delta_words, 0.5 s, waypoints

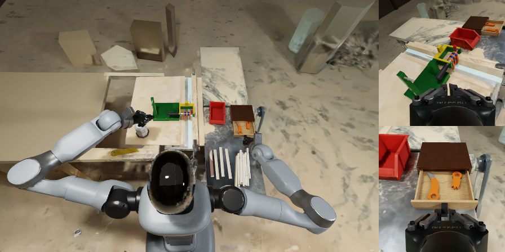R 389 1189 615, 0 72 69, 100 0 0, 14. L -190 983 636, 54 65 52, 52 22 -82, 6. Camera 1215, 1 86 51, 100 -2 0

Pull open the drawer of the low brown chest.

R near 2 tipaway 0 open 26 L right 113 down 30 away 101 tipaway 2 cw 13 tipleft 19 open 19
